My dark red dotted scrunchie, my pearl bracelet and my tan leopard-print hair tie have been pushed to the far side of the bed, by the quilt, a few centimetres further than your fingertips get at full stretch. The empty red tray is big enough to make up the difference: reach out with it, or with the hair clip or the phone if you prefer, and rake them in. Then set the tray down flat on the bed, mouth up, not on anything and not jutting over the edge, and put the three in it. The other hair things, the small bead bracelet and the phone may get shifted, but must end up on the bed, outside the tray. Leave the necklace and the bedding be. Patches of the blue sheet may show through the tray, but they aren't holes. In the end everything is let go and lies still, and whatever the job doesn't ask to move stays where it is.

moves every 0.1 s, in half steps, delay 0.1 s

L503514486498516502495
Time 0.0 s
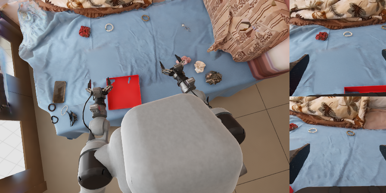C579 R536718353460525588591499542101e601695202 L436723325488529595599501512100e441688161

L508530473497530503495
L501558449492550507487
L506574434491566506489
L493582425487568512483
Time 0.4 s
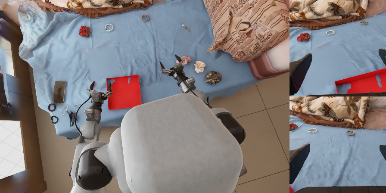C579 R536718353460525588591499542101e601695202 L441728318516530594598501483091e429681161

L493584427488568510488
L496582430490568508483
L494582433490568510489
L498580432490570508484
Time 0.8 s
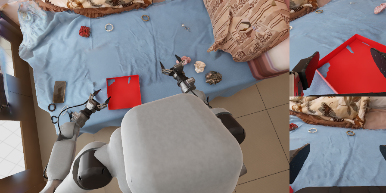C579 R536718353460525588591499542101e601695202 L443743303559538572576504436072e408671170

L497576436492570509489
L496576440492568509483
L498574442492568507488
L498558459495554505488
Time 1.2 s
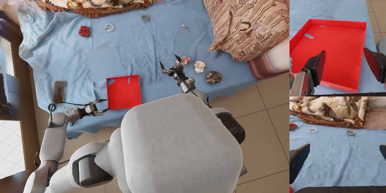C579 R536718353460525588591499542101e601695202 L445758287584545530533502406054e399676188

L500544473495538505493e486520577
L499522487497518503500e485500544
L497508495498506502500
hold
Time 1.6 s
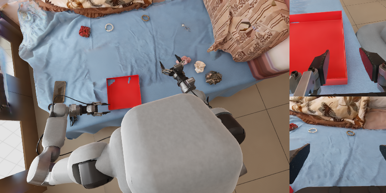C579 R536718353460525588591499542101e601695202 L446765282588547509510500401045e398682201

hold
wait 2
L510514502500500498495
L522528503500502498495
L538546502501502496488
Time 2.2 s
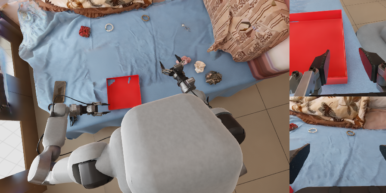C579 R536718353460525588591499542101e601695202 L447767282588547509510500401042e398683202

L546556504501502496490e511524533
L542552503499500496487e506516532
L533542501498502498492
L522528503500500500492
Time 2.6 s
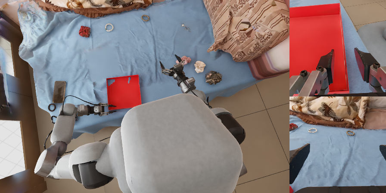C579 R536718353460525588591499542101e601695202 L455777282589545508509500400028e401687207

L516518503500500500495
L506508501500500500475
L504504501500500500477e494494507
L500502498500500500487e493492505
